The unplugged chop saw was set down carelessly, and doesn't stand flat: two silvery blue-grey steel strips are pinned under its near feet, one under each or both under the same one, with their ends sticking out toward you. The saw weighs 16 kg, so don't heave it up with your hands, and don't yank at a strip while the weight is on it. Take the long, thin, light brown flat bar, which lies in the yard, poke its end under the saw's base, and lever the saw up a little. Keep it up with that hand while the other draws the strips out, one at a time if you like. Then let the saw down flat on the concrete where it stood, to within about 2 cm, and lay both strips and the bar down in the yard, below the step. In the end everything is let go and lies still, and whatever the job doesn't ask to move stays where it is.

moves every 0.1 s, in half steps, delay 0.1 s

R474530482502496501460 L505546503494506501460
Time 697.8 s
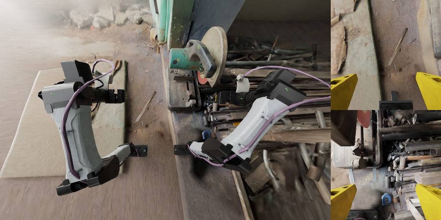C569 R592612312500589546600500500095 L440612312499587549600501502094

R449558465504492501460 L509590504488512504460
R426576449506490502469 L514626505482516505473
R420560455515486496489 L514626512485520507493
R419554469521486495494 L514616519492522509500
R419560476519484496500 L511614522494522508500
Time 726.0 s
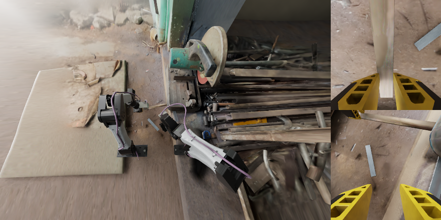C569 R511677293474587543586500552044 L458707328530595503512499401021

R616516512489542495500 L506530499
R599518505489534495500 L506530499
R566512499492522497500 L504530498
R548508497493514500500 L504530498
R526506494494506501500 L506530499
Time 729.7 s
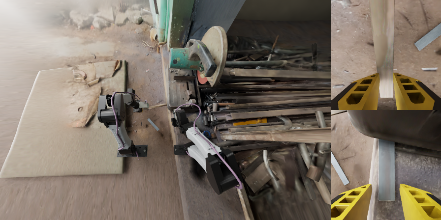C569 R534687301489589545597500523044 L458707328530595503512499401021

R502504497 L504530498
R503504495 L506530499
R503504495 L505530496
R504504498497500498460 L504530498
R506502499497500498460 L505530496
R503500495497500498476 L505530496
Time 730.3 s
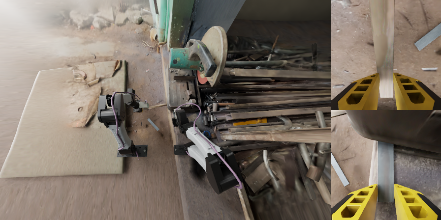C569 R534687301489588546597500523025 L458707328530595503512500401021

R505500493497500498476 L505530496
R505496486496500499476 L504530498
R508494478 L504530498
R514492444 L505530496
R520490414 L505530496
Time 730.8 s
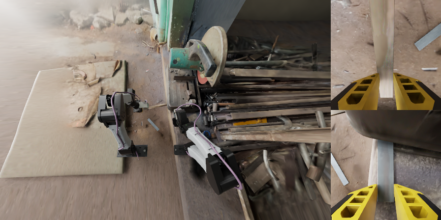C569 R535687300489589545597500523026 L458707328530595503512500401021

R520488407 L504530498
R516488416 L505530496
R511490437 L505530496
R512492450 L505530496
R510494471 L505530496
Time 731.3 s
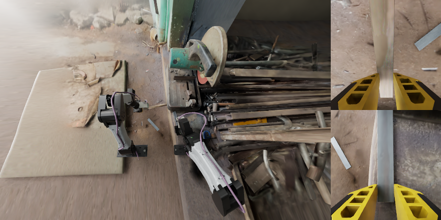C569 R538685284487588545597501525026 L458707328530595503512500401021

R506492487 L505530496
R503492499 L505530496
R502488508507504500490 L505530496
R502486508507504500490 L505530496
R500486507507502500490 L505530496
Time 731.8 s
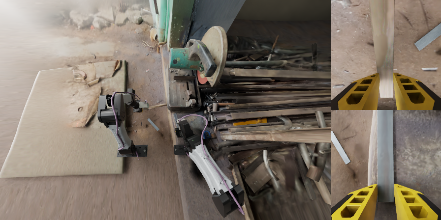C569 R539686281488590542597501524026 L458707328530595503512500401021

R499488509506502499490 L505530496
R498488511506500499490 L505530496
R498490511 L505530496
R498490511 L505530496
R496490509 L505530496
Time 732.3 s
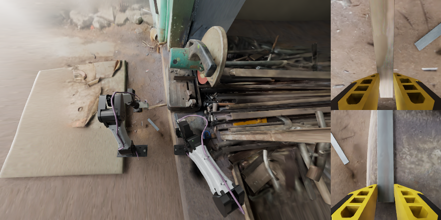C569 R539686281490590543597500523026 L458707328530595503512500401021

R496490509 L505530496
R494490508 L505530496
R494492508 L505530496
R495494507 L505530496
R498496506 L505530496
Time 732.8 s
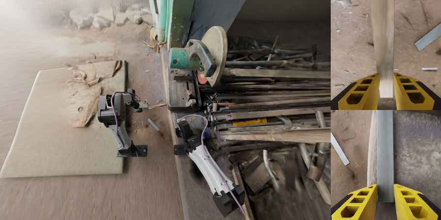C569 R539685282490589544597500523026 L458707328530595503512500401021

R498498503 L505530496
L505530496
L505530496
L505530496
L505530496
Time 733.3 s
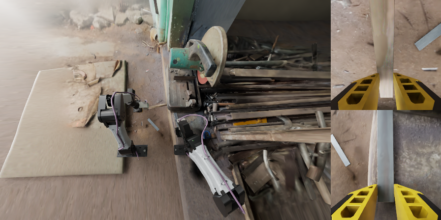C569 R538684282489589545597500523026 L458707328530595503512500401021

R476494489500484500490 L501514496
R451488476500468500490 L496496495
R432482468499456502490 L493480495498498511490
R433482464497456501490 L489466495496498517490
R436490466497460498490 L489458495494498523490
R433498466496460495490 L490458490492498526490
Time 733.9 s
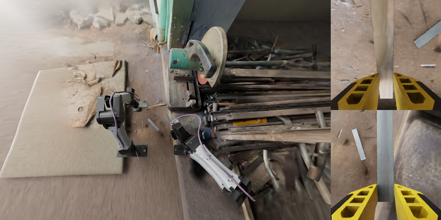C569 R526681278476588542588501548026 L456702329527596504512501401021

R428508477496472495490 L495468487491496528490
R419508491498482499490 L494464488492496533490
R412508500502492504490 L494456488492496536490
R409512508504494508490 L494458488493494532490
R410518511504494508490 L494464491496496524490
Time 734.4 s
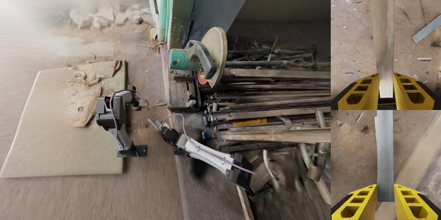C569 R512684272475592531575498566026 L456698329518598502511500401021

R413516513506494509490 L493470493498496520490
R423532513506496509490 L492472494500496517490
R432548511506498509490 L491472496500496517490
R450550509504500508490 L491474496500498517490
R465558508504500508490 L488476499501498516490
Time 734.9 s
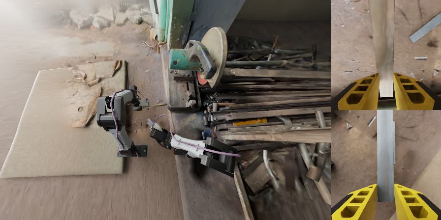C569 R498693272473592529571499570026 L457696328515599500512498401021

R474564509506502509490 L484482501501498513490
R484578506505502506490 L483490503500500510490
R499586502 L486496503501500506490
R501576503 L489500502
R497560505504502508490 L491500503
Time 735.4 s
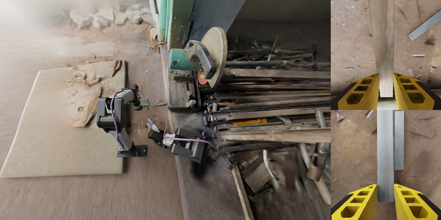C569 R494708273473592530571498570026 L457694328510599500513499401021

R497546505504502508490 L493502503
R501536503503500507490 L496502502
R507524500 L496502502
R513522499 L496502502
R517522497 L496502502
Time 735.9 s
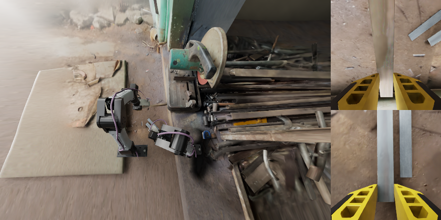C569 R491716274469590531571501570026 L456693328510600500513499401021

R521526495 L497502501
R523528494
R523526494
R521526495 L497502498
R519522496 L497502498
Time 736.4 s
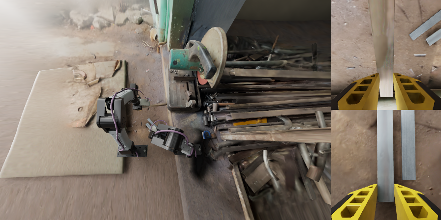C569 R491720274468589531571501570026 L456693328510600501512500401021

R518516495 L498502496
R518510495 L498502496
R519508496 L498502496
R521508495499500494490 L498502496
R523510494500500493490 L498502496
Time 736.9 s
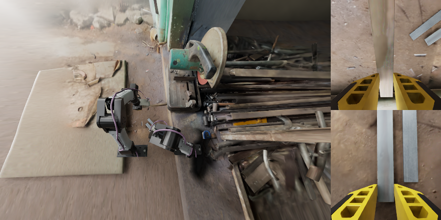C569 R490721274467589532571501570026 L456693328510600501512500401021

R523510494498500492490 L498502496
R521508495500500493490 L498502496
R517504497 L498502496
R511502498
R507502500
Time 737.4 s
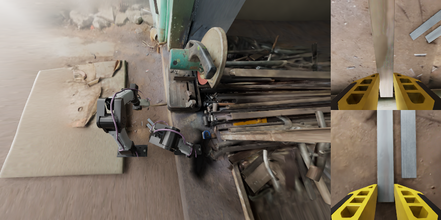C569 R492722273469590532572500570026 L456694328509600501512500401021

hold
hold
R503502499498500499520 L488484497497500508490
R501500498498500499520 L475466495497500512490
R501488498498500499518 L447466493497500512490
R501474498 L424470491498500511490
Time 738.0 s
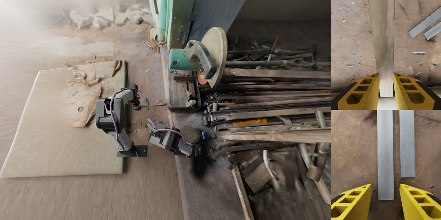C569 R493722273470590532572499570044 L454692327507600500512499401021

R501462498 L419480495
R498438496 L423484498
R503424492 L431484501503506499490
R509414487 L436482505504508498490
R515444486497500493500 L469482513506510492490
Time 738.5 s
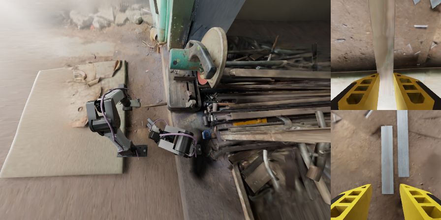C569 R491711274466588533572501570044 L434691323498600497517497401021

R522450481495500489500 L489488519508504488490
R526448479493502485500 L500494524509498487490
R515422481494502491500 L499500523509492487490
R503432488 L503500524509492487490
R507466490496502495500 L511510530509482487490
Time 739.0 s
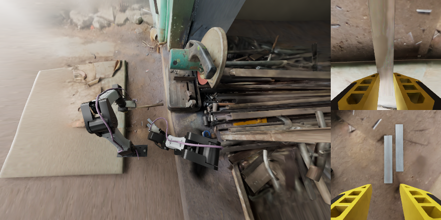C569 R491697272467588533571500571044 L427690322496600496519497402021

R520500489495502489500 L521520536510472485490
R516504491494502491500 L529530539510462485490
R506500495 L532538541509458484490
R501498496 L542542541510454485490
R495494497 L548546543510454485490
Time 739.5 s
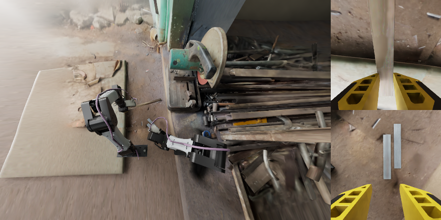C569 R494696271471590532571498570044 L425694323495600496536498407021

R491492499 L560552544510452485490
R490492500 L571558541510452485490
R493494500 L578566539509450484490
R494496498 L582568539510450485490
R496498499 L586568547510448485490
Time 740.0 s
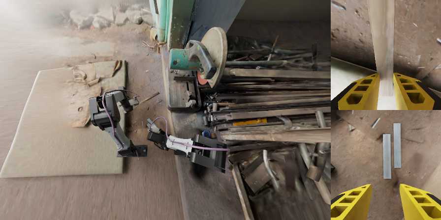C569 R493695271471590532572498570044 L432703326495600497561500421021

R496498499 L589566551510450485490
R496498499 L572548547510462485490
R496498499 L567540551512466486490
R497498501 L561530556513470487490
L561530559513472487490
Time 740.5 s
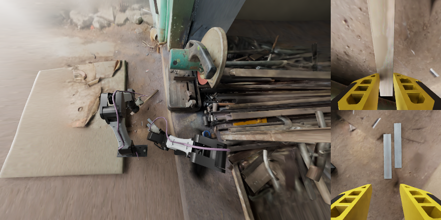C569 R493695271471590531572499570044 L441713327495600494578500437021

L562530555513478487490
L552524545512484486490
L542524538512490486490
L534524538512494486490
L533528537510496485490
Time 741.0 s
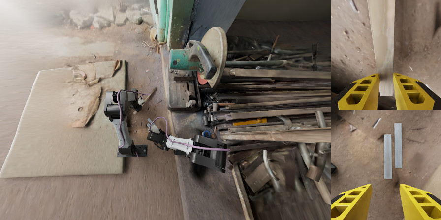C569 R493695271471590531572499570044 L445717331494600495584502446021

L533528537510498485490
L533528537510500485490
L532528534509500487490
L532524532509500487490
L531520526506500487490
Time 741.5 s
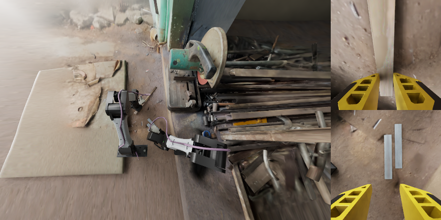C569 R493695271470590531572500570044 L445720332495600498585503447021

L530516523506500487490
L531514522506500487490
L531514522506500487490
L531514522506500487490
L528512519503500488490
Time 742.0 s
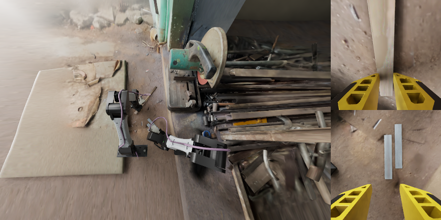C569 R493695271470590531572500570044 L446721333496600498585503448021

L521506515504502491490
L515502510502502494490
L508498506
L504498505
L501498503
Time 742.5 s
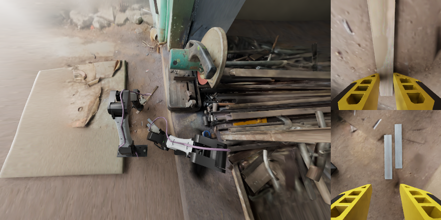C569 R493695271470590531572500570044 L449723335500600499585500447021

L499498502
hold
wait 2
L499498502502500501528
L499498502502500501528
L497498501502500501523
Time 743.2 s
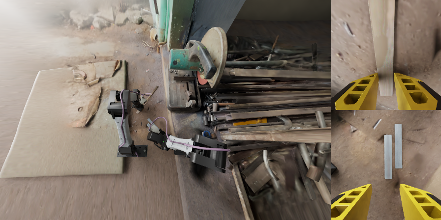C569 R493695271470590531572500570044 L449722336501600500585500447036

L496498495
L497500491
L497500491
L497480491
L497462491
L497418486
L497376486
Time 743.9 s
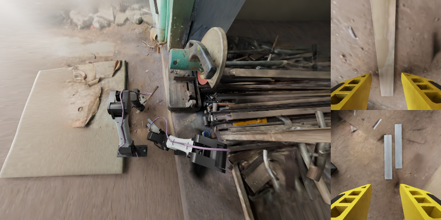C569 R493695271470590531572500570044 L449721336501600501585500447048

L496350481
L496346473
L497400469492500502500
L498452472489500502500
L497490476489500502500
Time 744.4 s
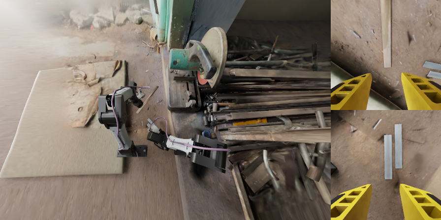C569 R493695271470590531572500570044 L449696336501600505585502447048

L496500481490500500500
L496500488494500501500
L496500492
L498500496
hold
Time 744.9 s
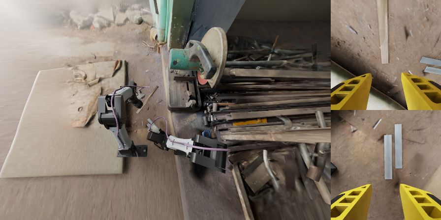C569 R493695271470590531572500570044 L450695334501600501585500447048

hold
hold
hold
hold
hold
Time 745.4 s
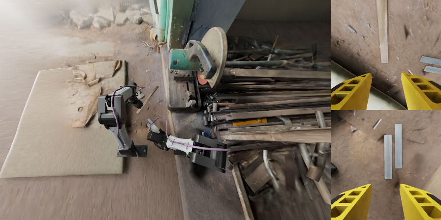C569 R493695271470590531572500570044 L449695333501600500585500447048

hold
hold
hold
hold
hold
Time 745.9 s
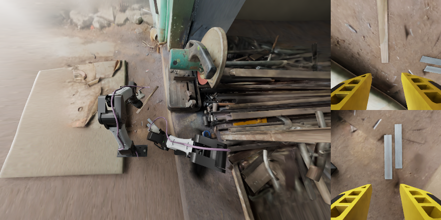C569 R493695271470590531572500570044 L449695333500600500585500447048

hold
hold
hold
hold
